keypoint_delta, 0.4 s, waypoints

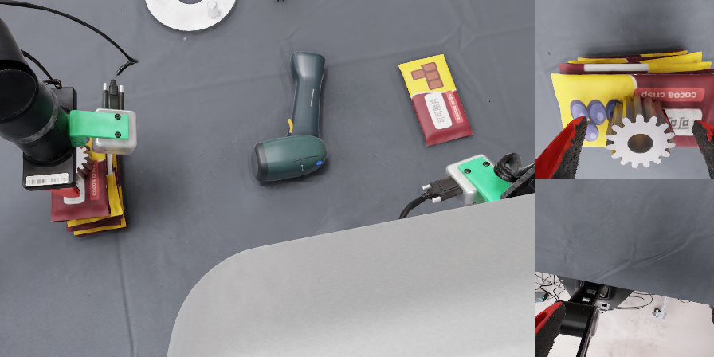R 218 609 82, -1 100 -9, 93 4 36, 98. L -229 663 217, 0 100 -1, 9 -1 -100, 73. Camera 785, 0 96 28, 100 0 0

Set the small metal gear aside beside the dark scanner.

L500512500499500504501500495
